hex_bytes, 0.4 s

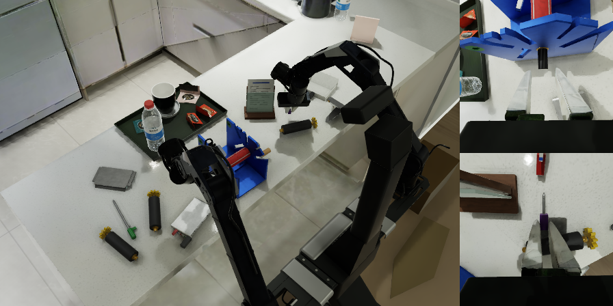R 218 1093 1164, -3 94 33, 100 0 7, 11. L -70 1038 830, 35 73 59, 61 31 -73, 33. Camera 1148, 0 75 66, 100 0 0

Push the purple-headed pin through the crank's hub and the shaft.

8097FF7F3800800800FFF7FD807805800800800A72
